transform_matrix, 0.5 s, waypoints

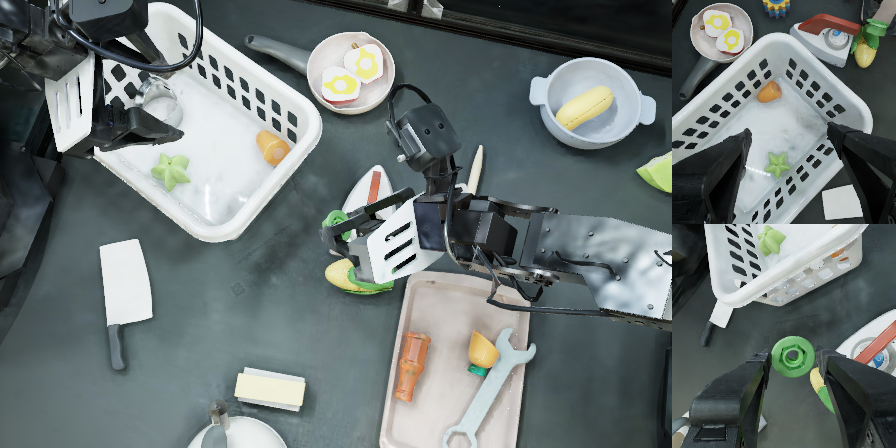R 66 13 132, 11 77 -63, 67 -53 -52, 32. L 124 200 206, 25 -57 -78, -91 -41 1, 60. Camera -117 -24 719, 30 7 -95, 24 -97 0
right matrix: 0.735 0.668 0.112 0.066 0.363 -0.528 0.768 0.013 0.572 -0.524 -0.630 0.132; gripper: 0.032
left matrix: 0.328 -0.911 0.251 0.124 -0.711 -0.413 -0.570 0.200 0.623 0.008 -0.782 0.206; gripper: 0.060

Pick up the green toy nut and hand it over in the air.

right matrix: 0.438 0.833 0.340 0.129 0.006 -0.380 0.925 0.008 0.899 -0.403 -0.171 0.170; gripper: 0.019
left matrix: 0.476 -0.879 0.007 0.156 -0.640 -0.352 -0.682 0.160 0.603 0.320 -0.731 0.214; gripper: 0.061
